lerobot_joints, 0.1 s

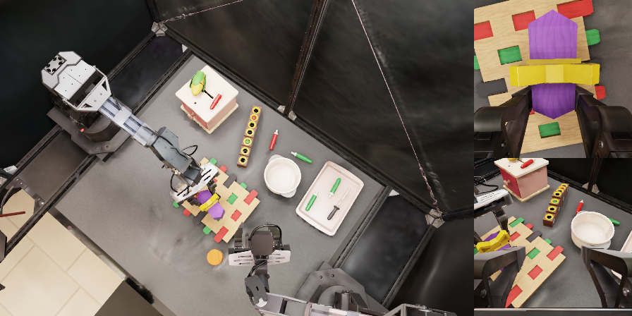R joints 30 -18 49 -66 65 112, 31 -152 204, 63 57 -53, 66 -75 -2, 62. L joints 4 13 20 -4 42 -158, 19 25 65, -5 -27 -96, -97 23 -2, 42. Camera -63 -174 1107, 22 18 -96, 61 -79 -1
{"right_j1.pos": 29.7, "right_j2.pos": -17.9, "right_j3.pos": 48.7, "right_j4.pos": -66.1, "right_j5.pos": 65.0, "right_j6.pos": 111.7, "right_grip.pos": 99, "left_j1.pos": 3.9, "left_j2.pos": 13.4, "left_j3.pos": 19.7, "left_j4.pos": -4.5, "left_j5.pos": 41.9, "left_j6.pos": -158.4, "left_grip.pos": 66}

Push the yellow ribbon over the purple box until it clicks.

{"right_j1.pos": 30.2, "right_j2.pos": -16.8, "right_j3.pos": 49.3, "right_j4.pos": -65.9, "right_j5.pos": 64.8, "right_j6.pos": 111.8, "right_grip.pos": 100, "left_j1.pos": 3.7, "left_j2.pos": 14.0, "left_j3.pos": 20.6, "left_j4.pos": -4.6, "left_j5.pos": 41.9, "left_j6.pos": -158.7, "left_grip.pos": 0}
